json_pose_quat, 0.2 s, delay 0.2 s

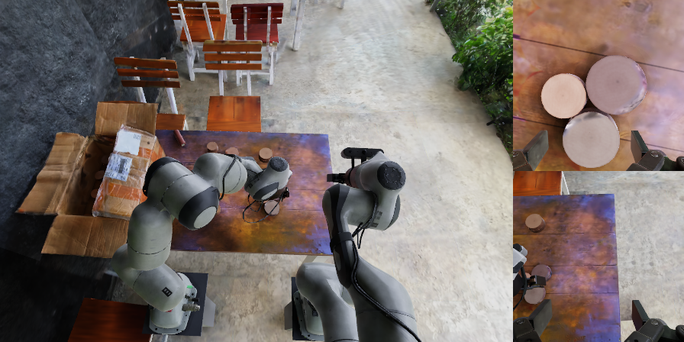R 350 -345 385, 46 -1 -89, 0 -100 1, 88. L 403 -102 48, 3 0 -100, 22 -98 1, 88. Camera -149 -35 1277, 50 1 -86, 4 -100 1
{"right": {"position": [0.350, -0.345, 0.385], "rotation": [0.003, 0.972, 0.000, 0.235], "gripper": 0.088}, "left": {"position": [0.403, -0.102, 0.048], "rotation": [0.002, 0.994, 0.111, 0.013], "gripper": 0.088}}

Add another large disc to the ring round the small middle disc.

{"left": {"position": [0.475, -0.088, 0.055], "rotation": [-0.002, 1.000, 0.027, -0.002]}}
